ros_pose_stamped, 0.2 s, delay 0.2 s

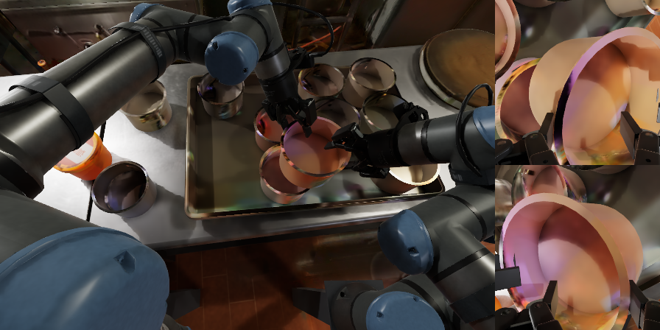R 354 -224 249, 33 42 -85, -53 -66 -53, 63. L 427 -136 247, -33 -42 -84, -52 -67 54, 62. Camera 78 -4 766, 44 0 -90, -1 -100 0
right_pose: {position: {x: 0.3535, y: -0.2239, z: 0.2488}, orientation: {x: -0.906, y: 0.319, z: -0.090, w: 0.263}}
right_gripper: {position: 0.0625}
left_pose: {position: {x: 0.4266, y: -0.1359, z: 0.2469}, orientation: {x: 0.908, y: -0.313, z: -0.093, w: 0.264}}
left_gripper: {position: 0.0616}

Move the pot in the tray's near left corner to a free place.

right_pose: {position: {x: 0.3563, y: -0.2497, z: 0.2511}, orientation: {x: -0.905, y: 0.318, z: -0.092, w: 0.267}}
right_gripper: {position: 0.0612}
left_pose: {position: {x: 0.4273, y: -0.1674, z: 0.2475}, orientation: {x: 0.906, y: -0.317, z: -0.094, w: 0.263}}
